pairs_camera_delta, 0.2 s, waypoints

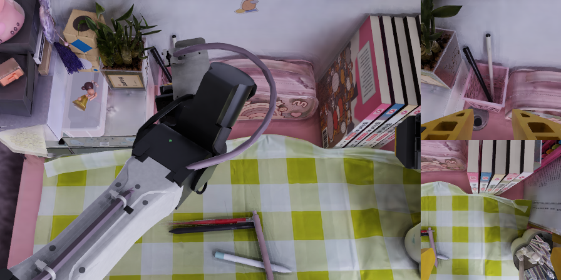R 297 -1 553, -4 -5 100, 100 -1 4, 94. L -36 -84 701, -15 -52 84, 98 -17 7, 30. Camera 813, 0 -39 -92

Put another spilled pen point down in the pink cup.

R: position x=+0 y=+0 z=+0 | L: position x=+1 y=+0 z=-20 rotation rx=+0.5 ry=+0.5 rz=-1.3 grip=+1
